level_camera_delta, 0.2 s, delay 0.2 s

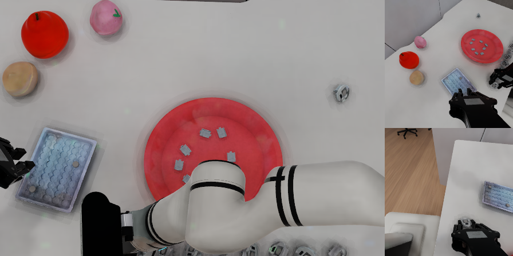R -130 757 91, -47 88 -4, -13 -3 99, 31. L -254 653 203, 29 93 23, 62 0 -78, 19. Camera 780, 0 93 36, 100 0 0

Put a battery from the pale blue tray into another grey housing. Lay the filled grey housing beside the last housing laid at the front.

R499502500500501500515 L498508499500500500501
